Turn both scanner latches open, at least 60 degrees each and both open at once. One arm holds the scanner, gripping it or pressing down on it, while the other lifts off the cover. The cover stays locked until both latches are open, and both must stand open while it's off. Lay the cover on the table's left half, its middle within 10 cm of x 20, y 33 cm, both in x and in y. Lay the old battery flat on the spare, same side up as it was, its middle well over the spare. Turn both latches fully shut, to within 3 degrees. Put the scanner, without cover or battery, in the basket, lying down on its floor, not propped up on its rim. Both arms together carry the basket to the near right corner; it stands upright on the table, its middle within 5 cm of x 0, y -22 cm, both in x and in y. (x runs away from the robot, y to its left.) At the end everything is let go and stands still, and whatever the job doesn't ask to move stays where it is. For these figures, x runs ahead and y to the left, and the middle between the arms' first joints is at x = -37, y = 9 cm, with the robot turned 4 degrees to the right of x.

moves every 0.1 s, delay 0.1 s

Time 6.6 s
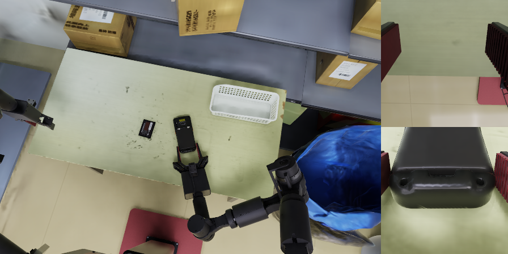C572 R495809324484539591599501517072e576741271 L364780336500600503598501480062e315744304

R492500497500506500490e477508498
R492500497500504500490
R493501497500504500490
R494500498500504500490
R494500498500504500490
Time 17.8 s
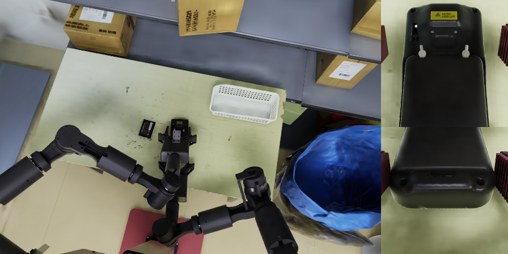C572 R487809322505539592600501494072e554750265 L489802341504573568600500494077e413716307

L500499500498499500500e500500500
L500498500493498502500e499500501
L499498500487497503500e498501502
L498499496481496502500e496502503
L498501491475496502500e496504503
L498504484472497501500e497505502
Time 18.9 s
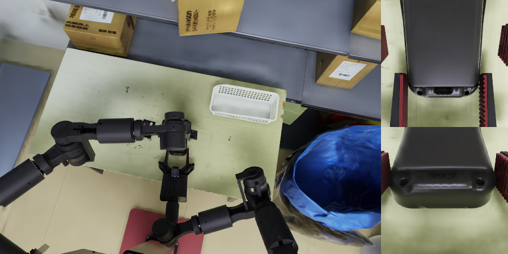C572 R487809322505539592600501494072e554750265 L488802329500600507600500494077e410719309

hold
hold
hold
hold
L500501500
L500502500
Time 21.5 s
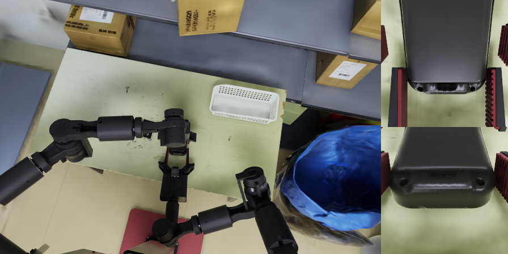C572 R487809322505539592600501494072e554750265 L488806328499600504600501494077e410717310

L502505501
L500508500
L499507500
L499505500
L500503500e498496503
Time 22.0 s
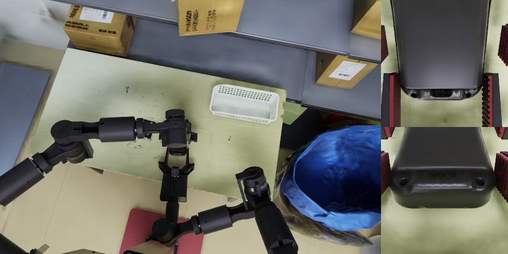C572 R487809322505539592600501494072e554750265 L489808328500600504600500494077e410717309

Le498496503
L499500501501500500495
L500499500501500500495
L500500500500500500495
L500500500500500500494
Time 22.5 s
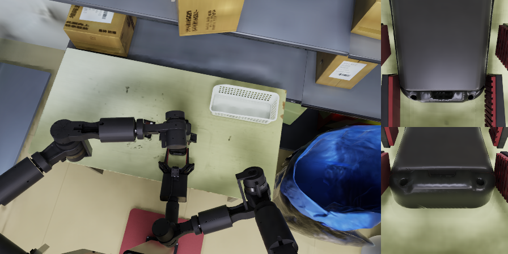C572 R487809322505539592600501494072e554750265 L489809328500600505600501494073e410717309

L500500500500500500494
L500500500500500500494
L500500500500500500494
L500500500500500500494
L500500500500500500495
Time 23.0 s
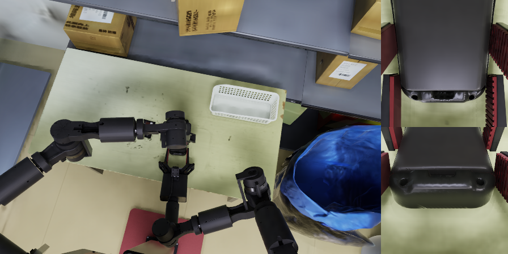C572 R487809322506539592600501494072e554750265 L488809328499600505600501494066e410716310

L500500500500500500495
L500494500500500500507
L500488500
L500490500
L500489501
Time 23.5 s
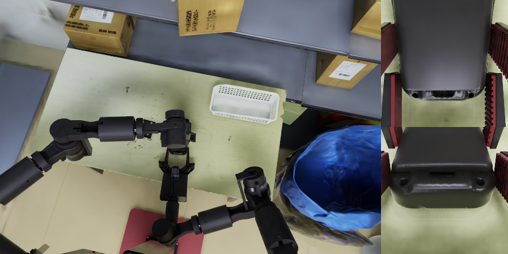C572 R487809322506539592600501493072e554750265 L489806328500600505600500494066e410715310

L500486501
L500485500
L500490500
L498490501e496489507
L495488501e493488509
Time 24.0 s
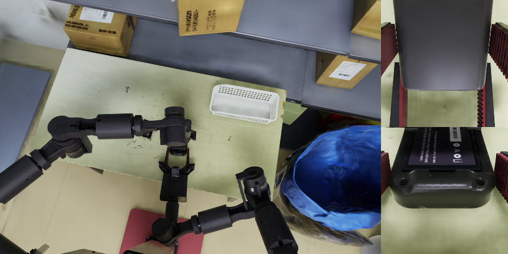C572 R487809322506539592600501493072e554750265 L488800328500600505600501494066e410712312

L494486503
L496491502
L498496501
hold
hold
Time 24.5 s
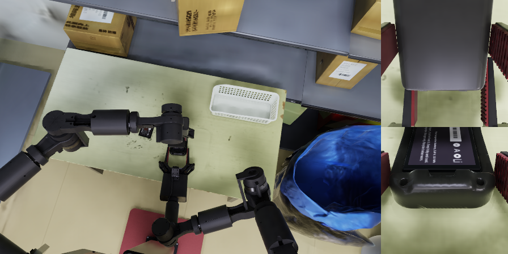C572 R487809322506539592600501493072e554750265 L487796329500600505600500494066e407709315

hold
L496501504e495501504
L487503514500500499500e484502511
L473507528e469503521
L458510540500499498500e455503526
L445513545e442503529
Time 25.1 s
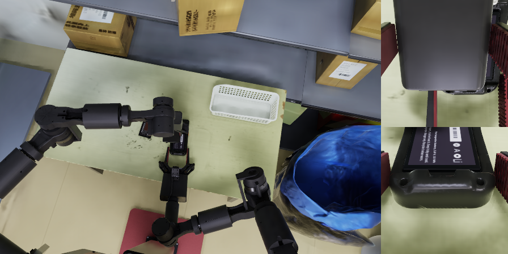C572 R487809322506539592600501493072e554750265 L477798339502600505600498494066e395709320

L432515546e435501526
L425516541e430500521
L421516534e429498515
L422514526500499502500e433496509
L431512517e444494504
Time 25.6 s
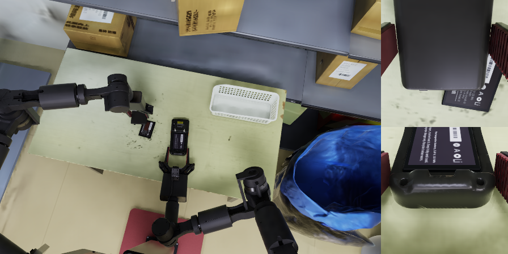C572 R487809322506539592600501493072e554750265 L440805358502600505600499494066e364709330

L447509509e456494500
L466505505500499501500e474496499
L486502502e492499500
L497501501
hold
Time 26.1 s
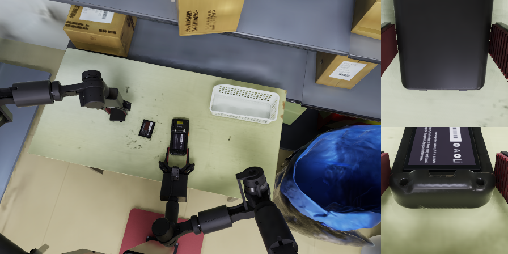C572 R487809322506539592600501493072e554750265 L425808360500600505600500495066e349708331

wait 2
L500506500
L500512500
L500509499
L499506499
L499506500
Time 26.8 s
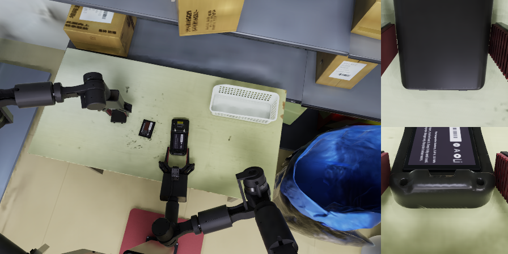C572 R487809322506539592600501493072e554750265 L426811359501600505600500495066e350709331

L500504500
hold
L500500500500500500514
L500500500500500500513
L500500500500500500510
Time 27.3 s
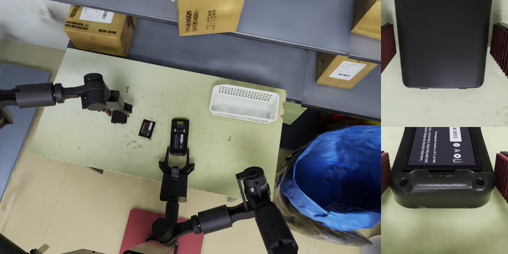C572 R487809322506539592600501493072e554750265 L426812359500600505600500495075e350709331

hold
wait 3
L500494500
L500488500
L500488500
L501487501500500500495
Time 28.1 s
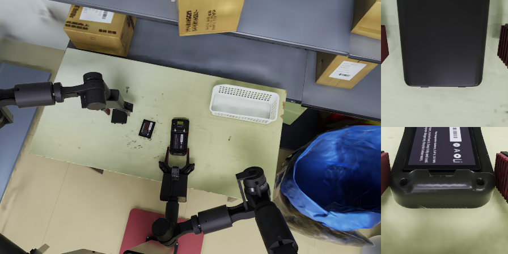C572 R487809322506539592600501493072e554750265 L426810360501600505600500495077e349708331

L501486500500500500495
L500486500500500500495
L500486501500500500494
L500486501500500500494
L501492500500500500494
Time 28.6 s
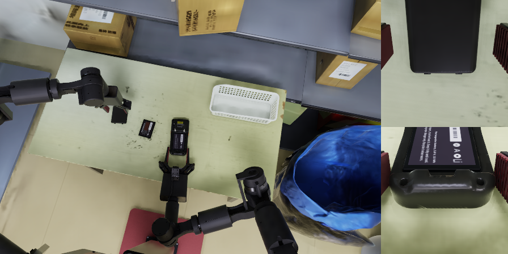C572 R487809322506539592600501493072e554750265 L426803360500600505600500495068e349706331

L500498500500500500494
L500500500500500500495
hold
hold
hold
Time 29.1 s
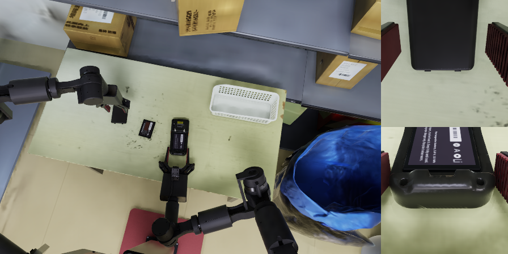C572 R487809322506539592600501493072e554750265 L426802360500600505600500495062e352705331

hold
L506499500e504501500
L523499499e519504501
L545498495500500498500e537507500
L563498489e552509497
L574498482499500498500e565509492
L580498471e573509485
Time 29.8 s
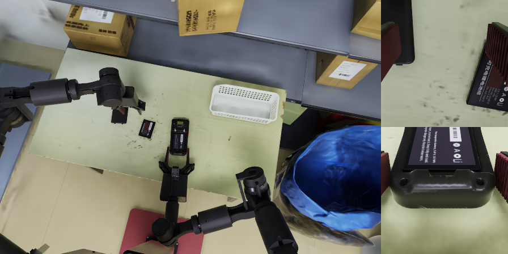C572 R487809322506539592600501493072e554750265 L450801356503600504600498495062e371708329

L579497461498501499500e575507477
L573499453497502500500e572506470
L562500451497501502500e565504466
L549501453498501502500e554502466
L535501462e538501473
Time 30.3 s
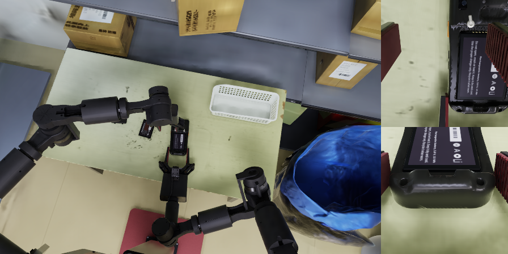C572 R487809322506539592600501493072e554750265 L484801334501600500600499495062e402711317

L520501476499501501500e523501482
L507501490e511500491
L502500497
hold
hold
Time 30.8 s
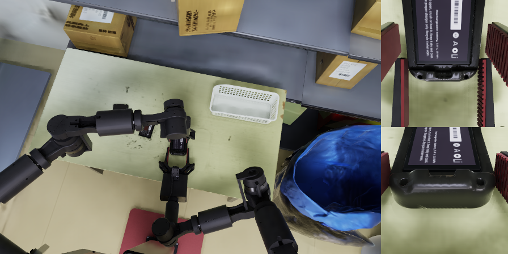C572 R487809322506539592600501493072e554750265 L489801328500600499600500494062e410711311

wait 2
L500502500
L500503500
L500502500
L500502500
L500503500
L500503500
L500502500
L500502500
L500503500e500495501
L500503500e500494501
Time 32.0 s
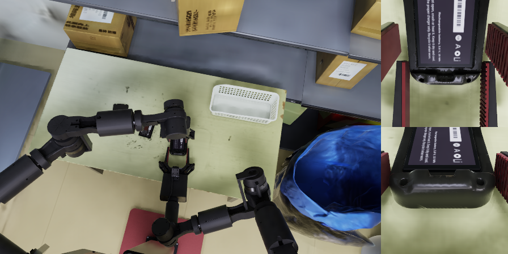C572 R487809322506539592600501493072e554750265 L488803328500600499600500494062e410712311

L499503501
L500502501
hold
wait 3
L501504500
L502508501
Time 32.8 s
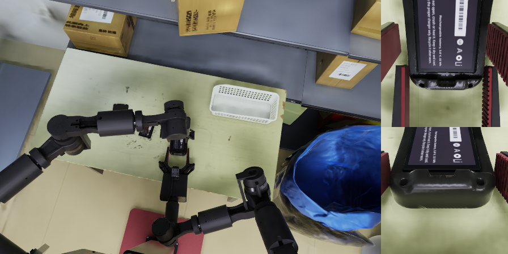C572 R487809322506539592600501493072e554750265 L488804329500600500600500494062e411711311

L503508501
L502508499
L501506499
L500505500
L500504500
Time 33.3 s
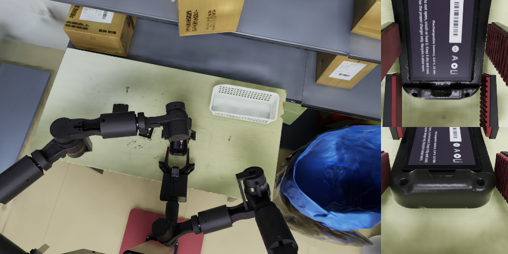C572 R487809322506539592600501493072e554750265 L489807329500600500600500494062e412712309

L500504499
L500503500
L500502500e501494501
L500502500e501493501
hold
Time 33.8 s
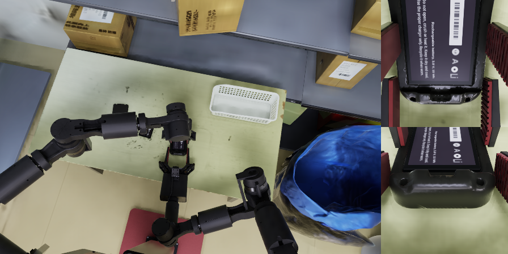C572 R487809322506539592600501493072e554750265 L489809329500600500600500494062e412712309

L500499500
L500498500
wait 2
L500500500500500500495
L500500500500500500495
L500500500500500500492
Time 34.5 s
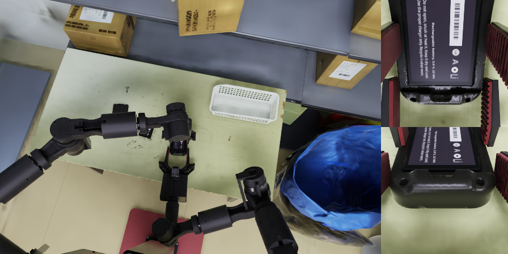C572 R487809322506539592600501493072e554750265 L489808329500600500600500495058e412711310

L500500500500500500492
L500500500500500500492
L500500500500500500492
L500501500500500500492
L500501499500500500495
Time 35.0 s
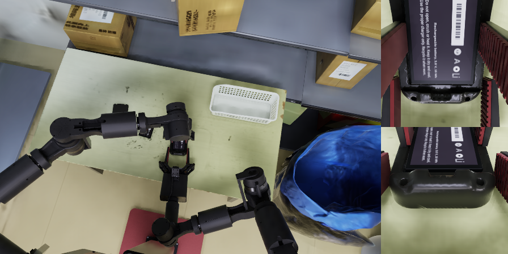C572 R487809322506539592600501493072e554750265 L489808329500600500600500494052e412711310

L500500499500500500495
L500499500500500500506
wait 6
L500499500
L500498500
L500498500
L500498500
L500495500
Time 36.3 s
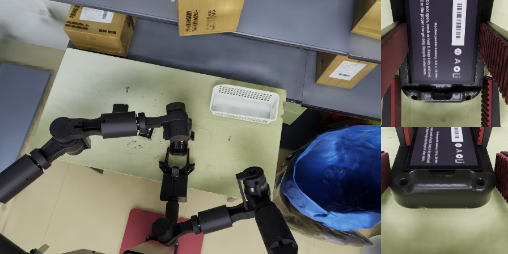C572 R487809322506539592600501493072e554750265 L489808329500600500600500494052e412710310

L500491500e500489503
L500493500e500491502
L500497502
L500500500500505500500
L500500499500510500500
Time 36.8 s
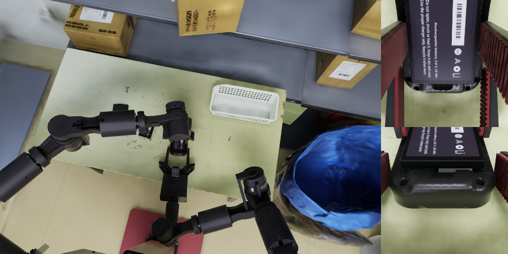C572 R487809322506539592600501493072e554750265 L489806328500600499600500491052e412708311

L500500499500511500500
L500500499500511500500
L500499499500506500500
hold
hold
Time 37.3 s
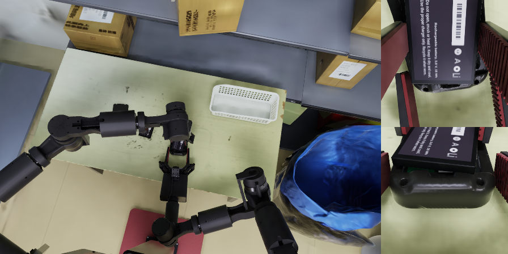C572 R487809322506539592600501493072e554750265 L489806327500600499597500477052e412708311

hold
L500503500
L500506500
L500503500501500500514
L500501500500500500509
L500500500500500500507
hold
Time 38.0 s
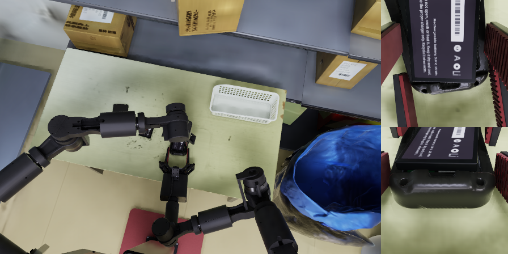C572 R487809322506539592600501493072e554750265 L489806328500600499597500477060e412709311

hold
hold
L500502500
L500504500
L500504500
L500503500
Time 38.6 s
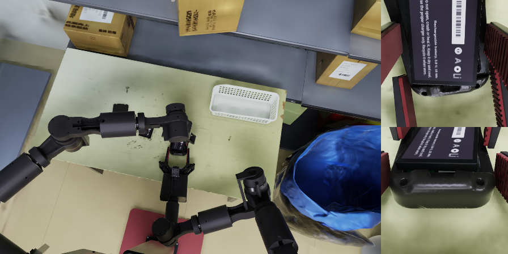C572 R487809322506539592600501493072e554750265 L489807327500600499597500477060e411709311

hold
hold
L500501500500500500495
L500500500500500500495
L500500500500500500495
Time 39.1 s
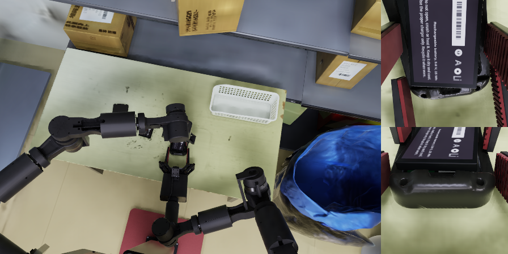C572 R487809322506539592600501493072e554750265 L489808328500600499597500477057e412709310

L500500500500500500492
L500500500500500500492
L500500500500500500492
L500500500500500500492
L500500500500500500495
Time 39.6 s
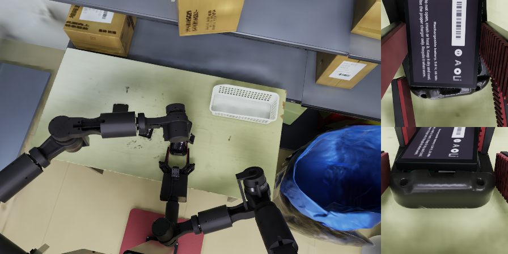C572 R487809322506539592600501493072e554750265 L489808328500600499597500477052e412709310

L500500500500500500495
L500499500500500500506
L499497500
L500492500
L500487500
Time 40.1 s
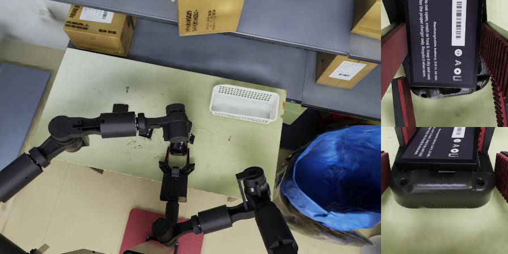C572 R487809322506539592600501493072e554750265 L489807328500600499597500477052e411708311

L500490500
L501490500e501489501
L501487500e501487502
L500487502
L497488501
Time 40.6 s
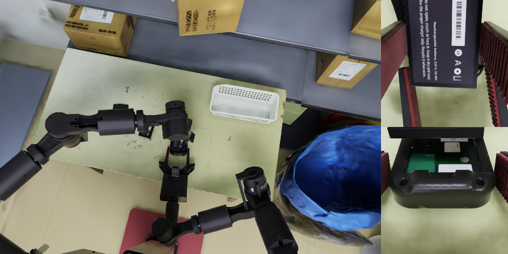C572 R487809322506539592600501493072e554750265 L490801328500600500597500477052e411704312

L495487501
L494487502
L497492501
L499497500
hold
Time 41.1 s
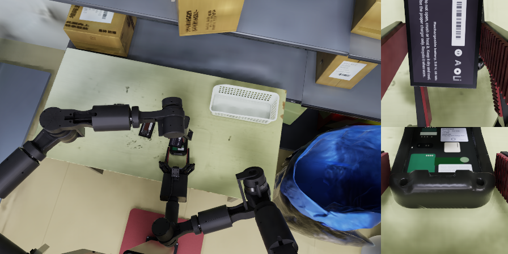C572 R487809322506539592600501493072e554750265 L488797328500600500597500477052e408702315

hold
hold
L497500506501501500500e497496503
L487501520502502499500e483488514
L470504533503503498500e465478525
L449512536503503499500e451472530
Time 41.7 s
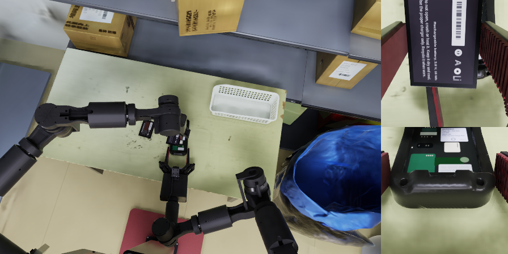C572 R487809322506539592600501493072e554750265 L482798335502600502596499474052e401698319

L433520530500501501500e447472527
L432521518497499503500e453477520
L451515509497498502500e468485511
L479506504e486493505
L495500501
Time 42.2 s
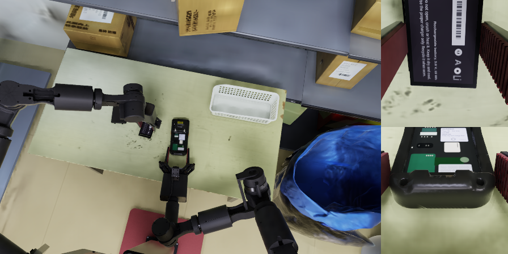C572 R487809322506539592600501493072e554750265 L456806343499600500596501474052e383688328

hold
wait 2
L500506500
L500512500
L500509500
L500507499
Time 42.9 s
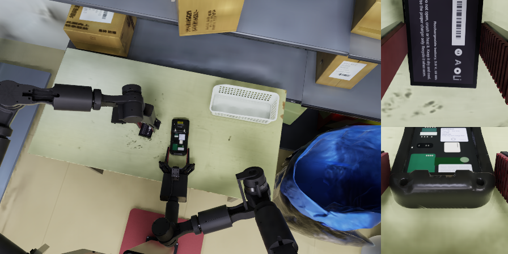C572 R487809322506539592600501493072e554750265 L456808342500600499596500474052e383688329

L500506500
L500503500
hold
L500501500500500500514
L500501500500500500510
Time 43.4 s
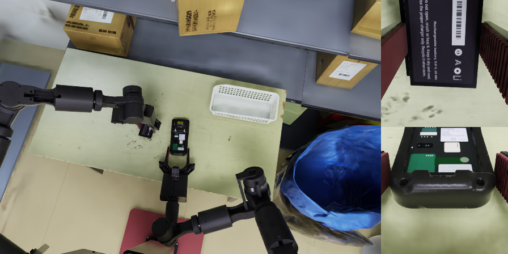C572 R487809322506539592600501493072e554750265 L456809342500600499596500474054e383689329

L500500500500500500507
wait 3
L500494500
L500488500
L500488500
L500487501
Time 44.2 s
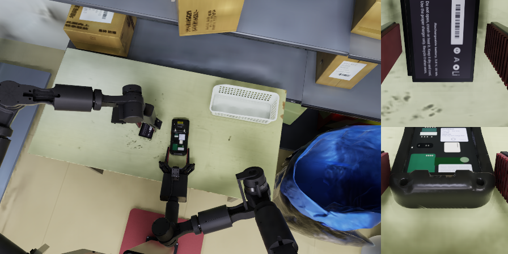C572 R487809322506539592600501493072e554750265 L457807343500600500596500473061e383688329

L500486500
L501486500
L501486500
L500485500
L500487500
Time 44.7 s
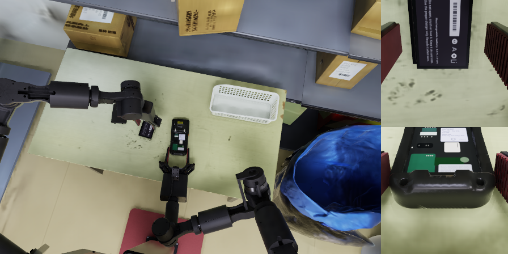C572 R487809322506539592600501493072e554750265 L457799343500600500596500473061e382685329

L500493500
hold
hold
hold
L502501500501499501500e504499499
L508502500504498501500e512498496
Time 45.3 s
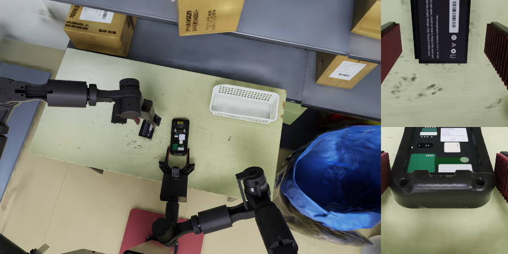C572 R487809322506539592600501493072e554750265 L457798343500600500597500474061e383683328

L515503500507497502500e520495492
L520504501510496502500e529492488
L527503501513495501500e535490484
L530501501515495500500e539489479
L532500500516496499500e540489476
